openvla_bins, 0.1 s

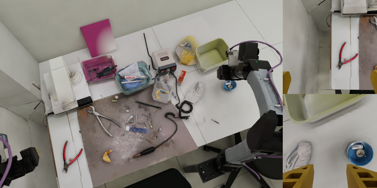R 390 -94 919, -3 -2 100, 100 -2 3, 34. L -393 202 612, -20 -10 98, 93 -33 15, 93. Camera 959, 0 -38 -92

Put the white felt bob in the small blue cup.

117 128 125 131 128 130 92 128 128 128 128 128 128 255
